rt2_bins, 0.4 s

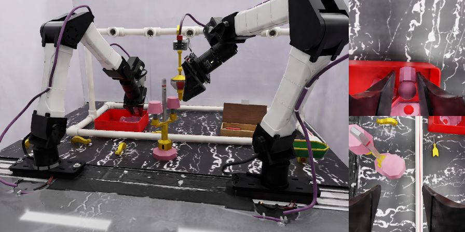R 199 -61 199, 4 79 -61, 100 3 9, 68. L 442 178 50, 71 2 -71, 3 -100 1, 36. Camera -589 -155 383, 94 15 -31, 16 -99 0

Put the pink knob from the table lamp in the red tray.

0 128 128 127 127 128 128 66 127 128 127 129 128 127 152
